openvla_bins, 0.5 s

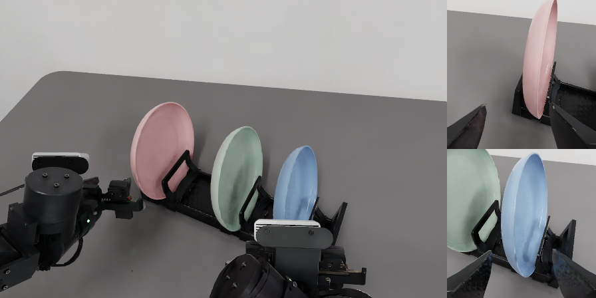R 98 132 524, 13 -31 94, 99 2 -13, 54. L -189 57 610, 17 -32 93, 98 2 -17, 55. Camera 632, 0 -70 -71

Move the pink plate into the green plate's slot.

115 128 130 124 133 123 159 134 123 130 128 125 133 160
